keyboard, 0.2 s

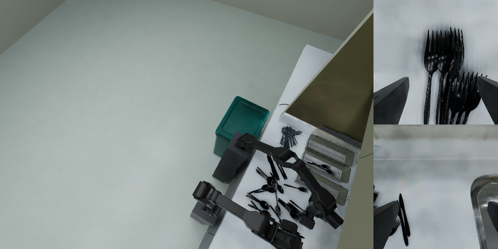R 425 981 -103, 66 63 -41, -53 0 -85, 85. L 653 1192 53, 20 97 -13, -59 2 -81, 65. Camera 1263, 0 90 44, 100 0 0

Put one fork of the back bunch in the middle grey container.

L> d1 f16 s4
